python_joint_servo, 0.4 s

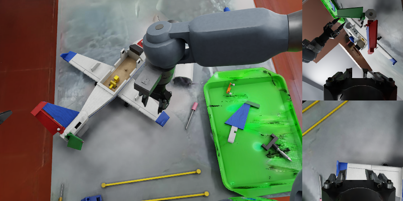R joints -137 -53 96 101 23 -18 -65, 419 -89 92, -7 12 -99, 80 60 1, 45. L joints -32 -12 87 -78 76 -22 -67, 497 285 228, 33 -93 -17, 60 35 -72, 22. Camera 113 41 900, 38 -16 -91, -38 -92 0
right.servo_j([-2.390, -0.921, 1.667, 1.759, 0.399, -0.321, -1.136])
right.gripper.move(0.045)
left.servo_j([-0.560, -0.218, 1.513, -1.355, 1.335, -0.391, -1.175])
left.gripper.move(0.022)

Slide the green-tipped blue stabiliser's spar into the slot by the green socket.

right.servo_j([-2.289, -0.590, 1.524, 2.020, 0.195, -0.208, -1.157])
right.gripper.move(0.039)
left.servo_j([-0.565, -0.214, 1.508, -1.354, 1.332, -0.388, -1.173])
